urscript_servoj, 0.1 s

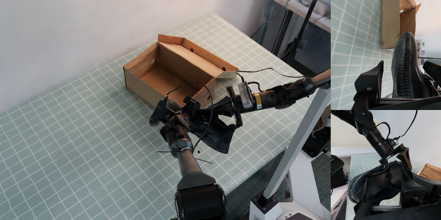R joints 49 74 -29 -19 -36 8, 224 18 228, 51 85 -16, 86 -50 10, 6. L joints -30 71 -45 -38 29 -17, 280 91 183, 45 -56 -70, 15 -72 68, 100. Camera -192 521 1042, 49 -37 -79, -60 -80 0
servoj([0.8563, 1.2846, -0.4978, -0.3379, -0.6259, 0.1453]) # right
rq_move(240) # right
servoj([-0.5157, 1.2373, -0.7897, -0.6673, 0.5016, -0.3021]) # left
rq_move(0) # left

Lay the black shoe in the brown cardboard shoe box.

servoj([0.8567, 1.2857, -0.4982, -0.3360, -0.6239, 0.1479]) # right
rq_move(255) # right
servoj([-0.5264, 1.2480, -0.7868, -0.6821, 0.4516, -0.2925]) # left
rq_move(104) # left
